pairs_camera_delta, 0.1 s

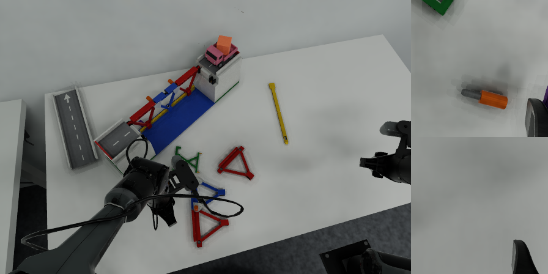R 407 64 650, 7 2 100, 99 15 -7, 30. L -107 166 693, 0 45 89, 51 77 -38, 13. Camera 740, 0 -43 -90

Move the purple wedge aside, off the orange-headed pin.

R: position x=+0 y=+0 z=+0 grip=+1 | L: position x=+2 y=-2 z=-8 rotation rx=+0.4 ry=-4.9 rz=-10.3 grip=-13
